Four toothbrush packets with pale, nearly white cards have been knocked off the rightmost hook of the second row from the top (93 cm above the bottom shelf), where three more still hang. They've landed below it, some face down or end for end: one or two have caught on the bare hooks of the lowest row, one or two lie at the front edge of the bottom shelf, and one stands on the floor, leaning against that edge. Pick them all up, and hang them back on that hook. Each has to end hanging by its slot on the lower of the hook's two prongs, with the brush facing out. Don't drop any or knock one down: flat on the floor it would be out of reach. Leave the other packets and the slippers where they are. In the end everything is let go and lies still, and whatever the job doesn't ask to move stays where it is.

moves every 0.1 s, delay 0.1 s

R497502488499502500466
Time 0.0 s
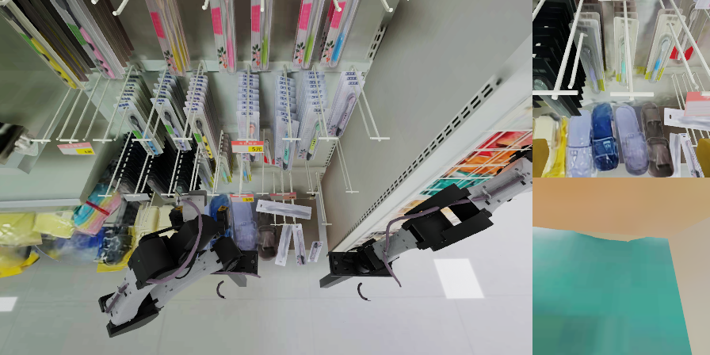C560 R651648363499555584600504499094 L455665321503554584600498498094

R495503475499503501466
R492502463498505500483
R490497459499505497500
R488495462500504495500
R488497461499504495500
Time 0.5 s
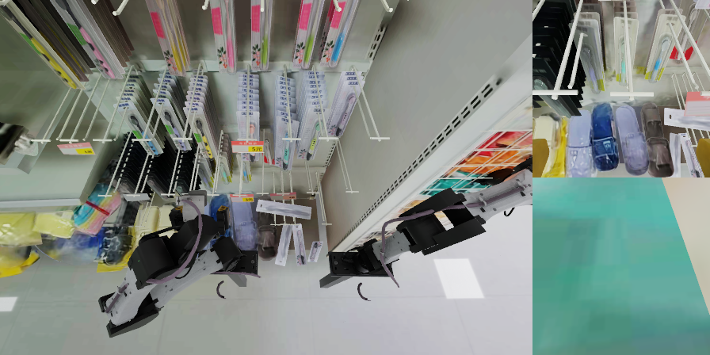C560 R649651350503559581599509490061 L455665321503554584600498498094

R488499461498505495500
R489499462498505495500
R489499462496505495500
R490501460494506495500
R491502461493506494500
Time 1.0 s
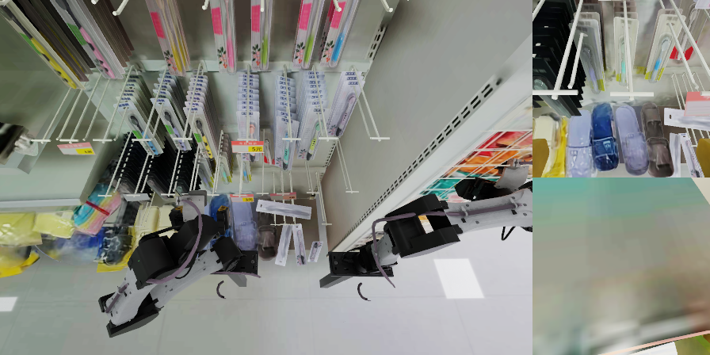C560 R644652333512562577597508479061 L455665321503554584600498498094

R492500461495508493500
R493498464496509493500
R495497473498507494500
R497491483504509493500
R500487490510511492500
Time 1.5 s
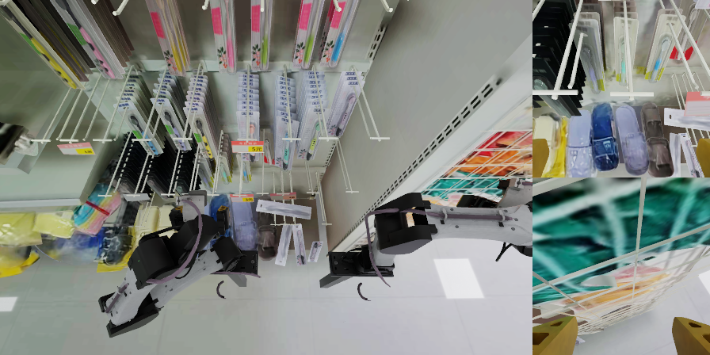C560 R642652318526565571593502464061 L455665321503554584600498498094

R501480495514512491500
R499478500516511493500
R498480502516509496500
R498483503515507498500
R498485502514506499500
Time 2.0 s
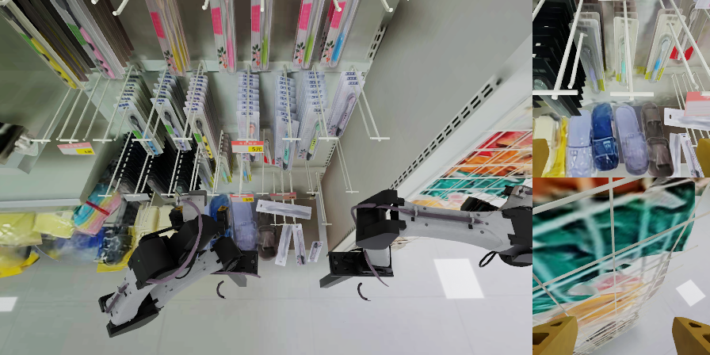C560 R643646315546551573586495449061 L455665321503554584600498498094

R498486502513505499500
R498486502513505499500
R498486502512505499500
R498489503509503500500
R497493503507501501500
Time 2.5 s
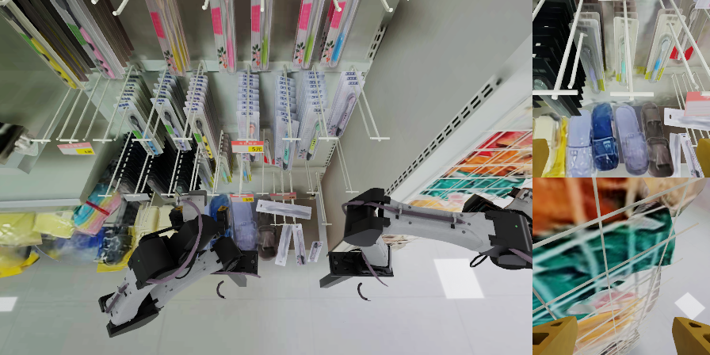C560 R643643315553541574582498443061 L455665321503554584600498498094

R499496502505500501500
R499497501503500500500
R499496501
R500496501
R499497501
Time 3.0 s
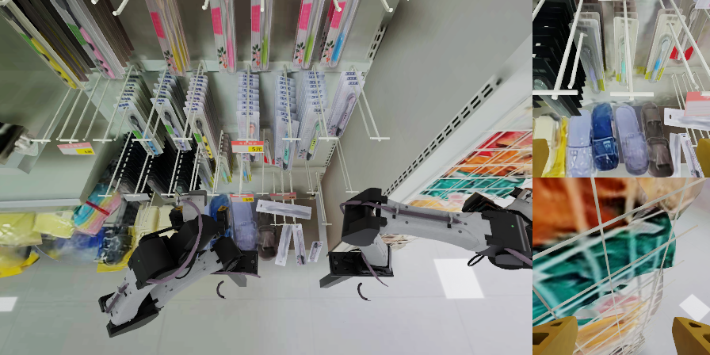C560 R643642315553539575581501442061 L455665321503554584600498498094

R499498501
hold
hold
R500491499507504498500
R500483498513508496500
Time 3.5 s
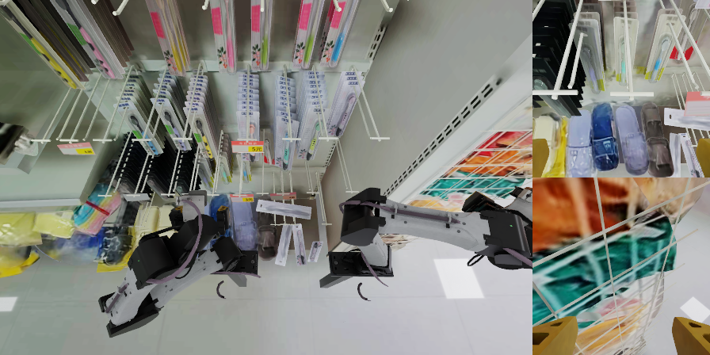C560 R643641315554537576581500442061 L455665321503554584600498498094

R495477498519509498500
R492476500523509501500
R492478501524507504500
R491480501526506507500
R493483500526506509500
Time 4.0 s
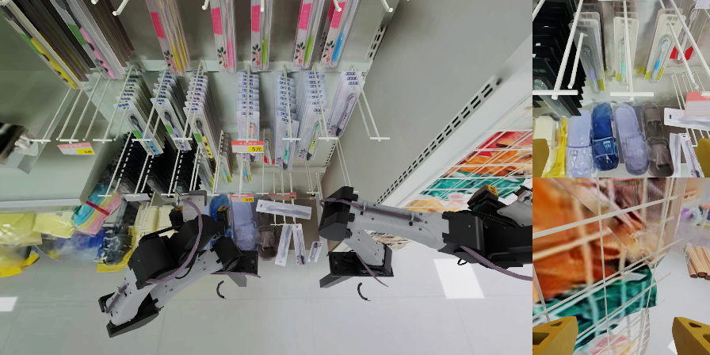C560 R641629315566511574575497434061 L455665321503554584600498498094

R492482499527506509500
R491481499528505508500
R491480497529505508500
R490480496531503508500 L505503500498503502478
R491479495532503506500 L510506500496507503478
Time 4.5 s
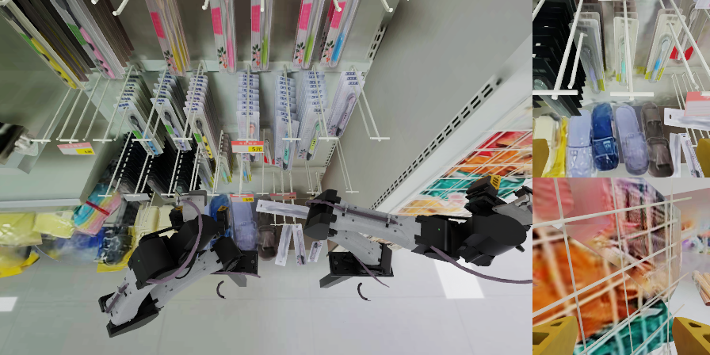C560 R635619316567487573575510434061 L455666321503554584600498498088

R491479494533501504500 L519511500493513506489
R491478493533499503500 L526514500491517508500
R489477494533496501500 L532517500489520510500
R487477495532494499500 L535518499488522510500
R485476495531493497500 L537519497488523510500
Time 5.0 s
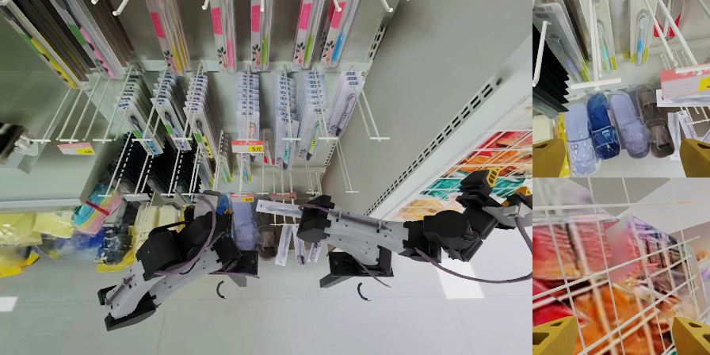C560 R627611317561461569579524444061 L463671321511564576598505482072

R485476494529492495500 L537519496489523509500
R483476493528492494500 L537521494489523509500
R483477492528491493500 L538522493489523510500
R482479492527491493500 L539523492489522510500
R482479491525491492500 L539524490490522511500
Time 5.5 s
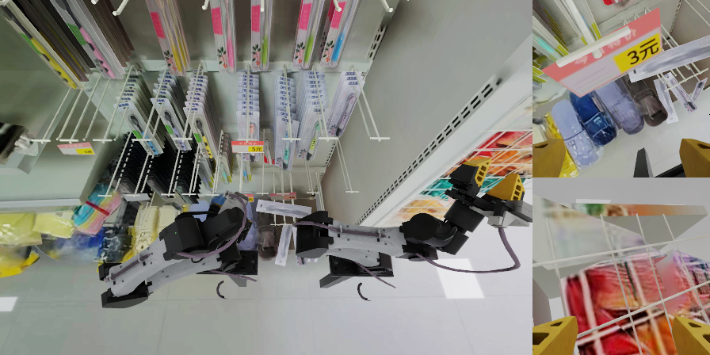C560 R616603320540433563591526469061 L479680320522577559587513451072

R490484489520495496500 L528518491493517508500
R491485490519496496500 L527518492494515507500
R489487492518494496500 L530519493494515506500
R489487492516495495500 L528519493495514507500
R489488492515496496500 L528522492495516509500
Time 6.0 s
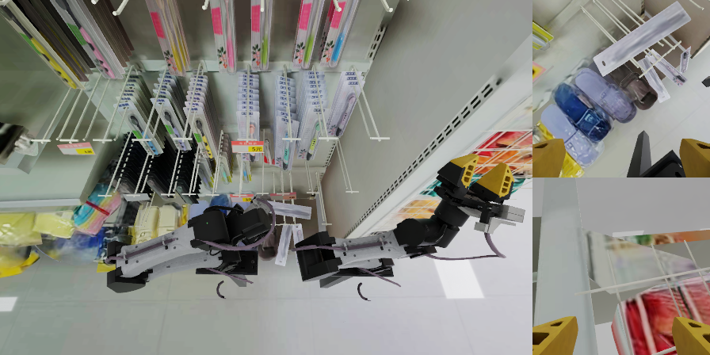C560 R607598319524420554597520486061 L490688318524585548574516435072

R488489493515495496500 L531523494495516508500
R487489494514495496500 L530524494496516508500
R486489493514496496500 L529526494496517508500
R486490493513496496500 L531526494496517507500
R484490493513496496500 L532527495496517508500
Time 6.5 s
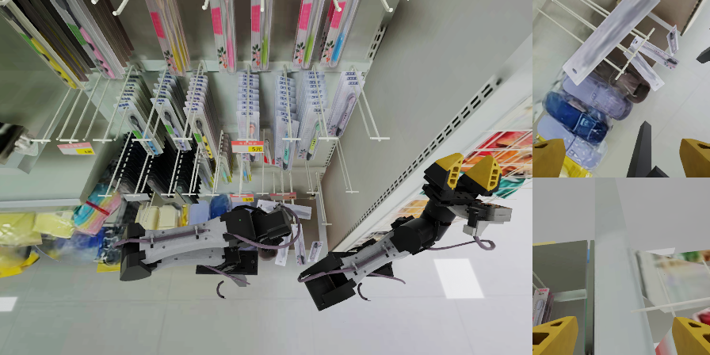C560 R596594319508411544599510504061 L503697317523589539559519422072

R485491493511495497500 L530530495495517509500
R485491493510495498500 L530530496496517508500
R484491492510495497500 L529531496496517508500
R489492492509497498500 L521521496497514506500
R490492493507497499500 L520522496496513506500
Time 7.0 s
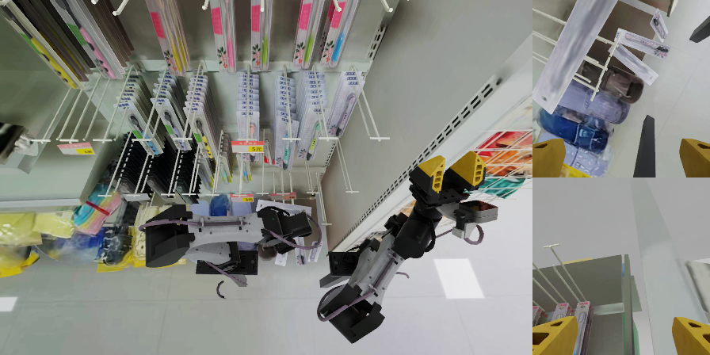C560 R586592317493406534598500520061 L515711316518594530541520411072

R489493495506494500500 L527522498496514504500
R485493494506492498500 L533527499496515504500
R490493494505496499500 L528517499497512502500
R490494495504495499500 L533514500497513501500
R488495496503492498500 L538515502497513500500
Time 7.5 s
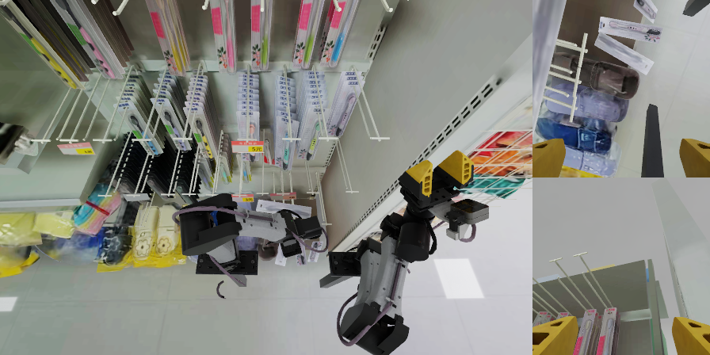C560 R579591315484405528594494534061 L522724316511597522524519405072

R484495496503490497500 L543522503496515500500
R488495497503493498500 L533515501497512500500
R488497498501493498500 L531517501497513500500
R488498499500492497500 L534521502496514499500
R485499499500490497500 L537528502496516500500
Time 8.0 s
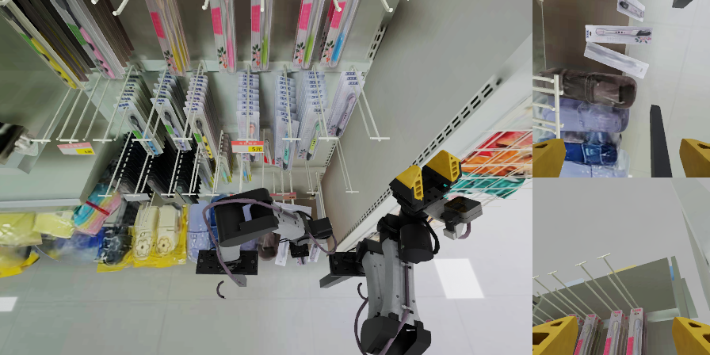C560 R573591314476406524588489547060 L531734316509598516510516402072

R489498499500492498500 L528520502496512500500
R489500500499492497500 L525521501496513500500
R487502502498490497500 L528526501496515499500
R485503502497488497500 L528530500496517500500
R484505504495486496500 L522534498496519501500
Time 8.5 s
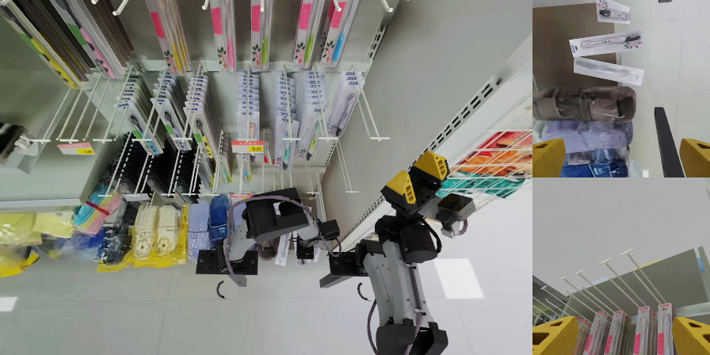C560 R567592313466408520578484560060 L538747315506599510493510401072

R484508506493486496500 L521535498495520500500
R486508506493487497500 L519530498496518500500
R485509505492486497500 L515532496496520500500
R484509503492485496500 L515534496496521500500
R487508502494487497500 L513530496496519499500
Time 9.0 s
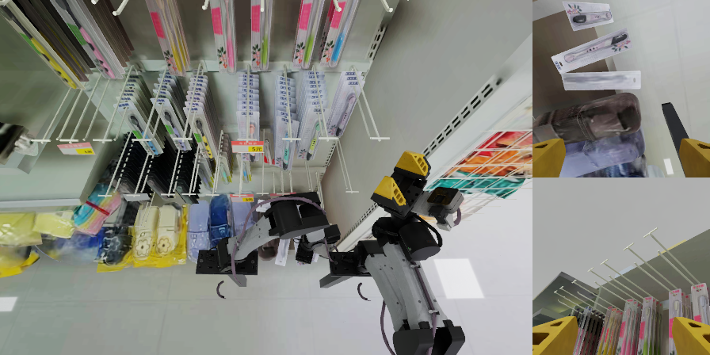C560 R560596313455412519564484575060 L540762314502600504471504404072

R486509501493486497500 L509532495495520500500
R485510502490484497500 L509534495495521499500
R487509503491486497500 L509530496496518499500
R488509500492486497500 L504532495496519499500
R486511501490485497500 L504535495495521498500
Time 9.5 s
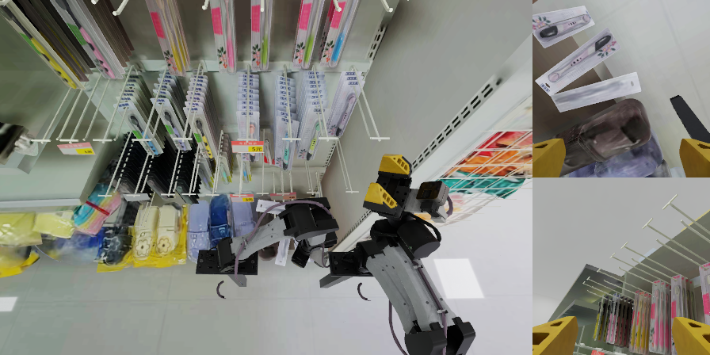C560 R553600313446418517547487587060 L539776312497600499450498413072

R487510502490486497500 L504531495496519498500
R488510500490487497500 L499533494495520499500
R487510499489486497500 L500535495495521499500
R489509499490487498500 L502532496495519498500
R489509498491487497500 L498533495495519498500
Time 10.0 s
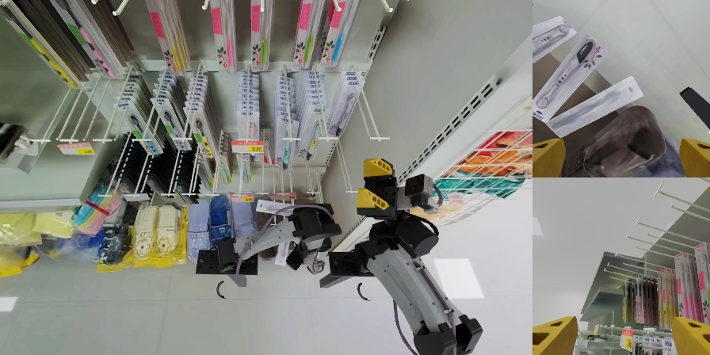C560 R547605313436424516529495596060 L535790310494600496431493428072

R488511498489486496500 L497535495495520497500
R488510499490487497500 L499532496495518497500
R488510497490487497500 L494533496495519499500
R487511497488486496500 L495536497495521498500
R489510498489488496500 L498533497495519497500
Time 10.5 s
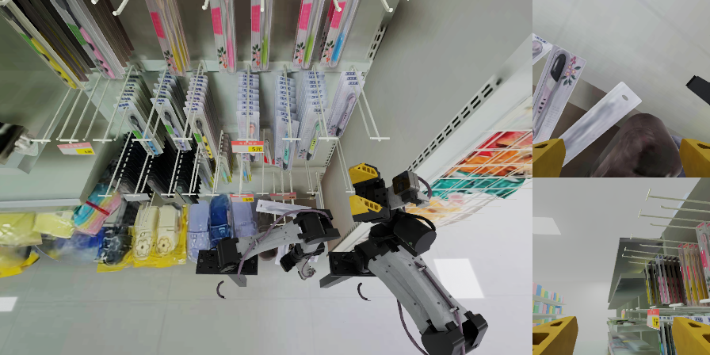C560 R542609311429431512511505599060 L530803308491599493417489445072

R489509496490488497500 L494534496494519498500
R488510496489487496500 L493536496494520497500
R489510497489488496500 L496533497494518496500
R490510496489488496500 L493534496494519497500
R490510495489489496500 L494533495494519497500
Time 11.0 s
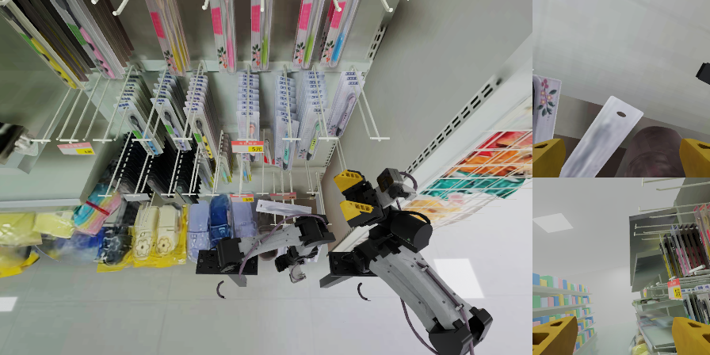C560 R537615309421439507494519598060 L524819307488599489406485468072

R490509496490490497500 L496530496494518496500
R492507496492491498500 L496525496495516497500
R493506498492493498500 L499521497495513496500
R493506500492494498500 L501518497496511496500
R495504501493496498500 L501516497496509496500
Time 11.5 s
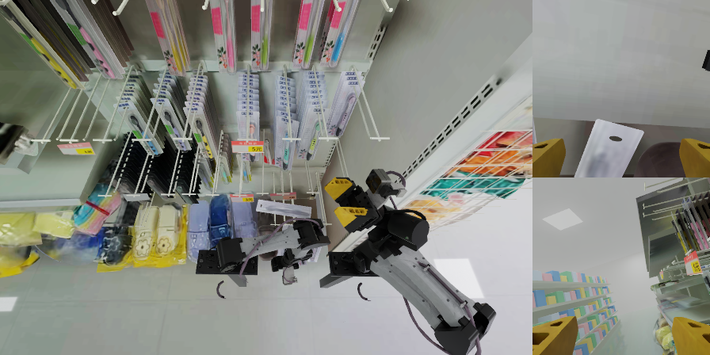C560 R534618307417444502483528594060 L520828306487598488402485486072

R496502501495497499500 L502512497496507497500
R497502501495497499500 L503511498497506497500
R497501501495497500500 L504510498497505497500
R496502501495497499500 L502510498497505497500
R495503501494497499500 L500511497497505497500
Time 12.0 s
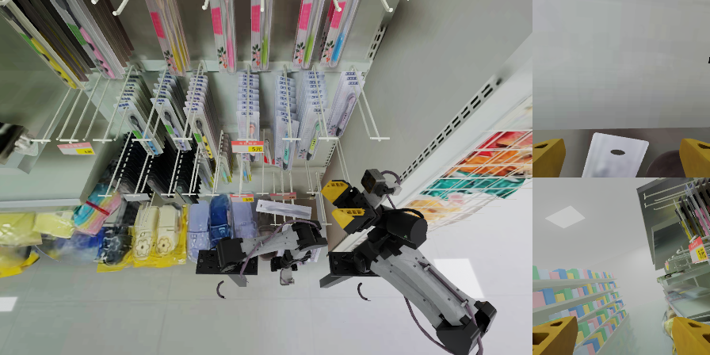C560 R532619306416446500479532592060 L519832305487598487401486494072

R495503502495498499500 L501510497497504497500
R497501503496499500500 L502507498497503498500
R498500504497501500500 L505504499497502497500
R498500504497501501500 L507503499497501497500
R499499504497501501500 L506503499497500497500
